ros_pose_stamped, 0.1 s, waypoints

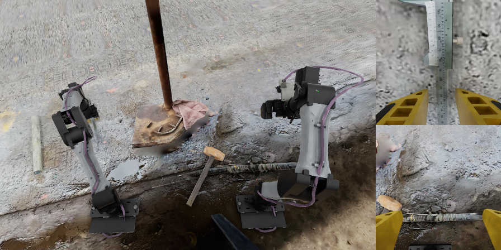R 266 -359 297, 44 -1 -90, -1 -100 1, 94. L 469 513 13, 13 6 -99, 41 -91 0, 30. Camera -190 -3 916, 56 -1 -83, -3 -100 -1
right_pose: {position: {x: 0.2658, y: -0.3592, z: 0.2972}, orientation: {x: 0.974, y: -0.002, z: 0.227, w: 0.006}}
right_gripper: {position: 0.0944}
left_pose: {position: {x: 0.4692, y: 0.5134, z: 0.0127}, orientation: {x: -0.975, y: -0.210, z: -0.070, w: 0.014}}
left_gripper: {position: 0.0304}

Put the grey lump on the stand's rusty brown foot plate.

right_pose: {position: {x: 0.2658, y: -0.3591, z: 0.2972}, orientation: {x: 0.974, y: -0.002, z: 0.228, w: 0.006}}
left_pose: {position: {x: 0.4499, y: 0.5093, z: 0.0327}, orientation: {x: -0.976, y: -0.209, z: -0.055, w: 0.009}}
left_gripper: {position: 0.0308}
